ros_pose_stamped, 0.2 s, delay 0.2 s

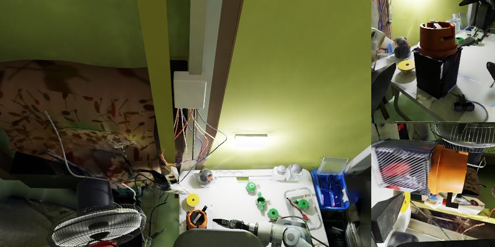R 259 -55 128, 23 95 -19, -11 22 97, 101. L 189 96 127, 67 -74 -9, -74 -67 0, 101. Camera 15 54 1300, 49 1 -87, 2 -100 0
right_pose: {position: {x: 0.2592, y: -0.0552, z: 0.1276}, orientation: {x: 0.030, y: 0.771, z: 0.624, w: 0.125}}
right_gripper: {position: 0.1010}
left_pose: {position: {x: 0.1889, y: 0.0959, z: 0.1272}, orientation: {x: 0.674, y: -0.300, z: 0.618, w: 0.273}}
left_gripper: {position: 0.1008}

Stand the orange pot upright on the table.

right_pose: {position: {x: 0.2523, y: -0.0520, z: 0.1333}, orientation: {x: -0.351, y: 0.680, z: 0.498, w: 0.408}}
right_gripper: {position: 0.1011}
left_gripper: {position: 0.1013}
